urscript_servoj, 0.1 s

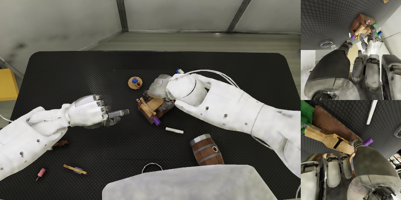R joints 84 -19 -14 70 -110 18 1, 507 30 53, 1 0 -100, -78 -63 0, 38, tips -43 -74 200, -40 -119 200, -18 -77 99, 1 -78 93, 19 -85 82. L joints 62 -61 2 83 -122 -55 34, 425 153 136, 32 -68 -67, 30 -59 75, 31, tips -48 78 197, -46 117 198, -21 74 101, -1 77 95, 18 83 84. Camera 176 52 786, 42 0 -91, 1 -100 0
servoj([1.4703, -0.3329, -0.2490, 1.2282, -1.9208, 0.3180, 0.0181]) # right
rq_move(152) # right
set_thumb([-0.043, -0.074, 0.200]) # right
set_index([-0.040, -0.119, 0.200]) # right
set_middle([-0.018, -0.077, 0.099]) # right
set_ring([0.001, -0.078, 0.093]) # right
set_little([0.019, -0.085, 0.082]) # right
servoj([1.0868, -1.0608, 0.0277, 1.4498, -2.1314, -0.9563, 0.5985]) # left
rq_move(172) # left
set_thumb([-0.048, 0.078, 0.197]) # left
set_index([-0.046, 0.117, 0.198]) # left
set_middle([-0.021, 0.074, 0.101]) # left
set_ring([-0.001, 0.077, 0.095]) # left
set_little([0.018, 0.083, 0.084]) # left

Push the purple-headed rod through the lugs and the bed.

servoj([1.4734, -0.3441, -0.2572, 1.2442, -1.9321, 0.3088, 0.0354]) # right
rq_move(255) # right
set_index([-0.040, -0.120, 0.200]) # right
rq_move(164) # left
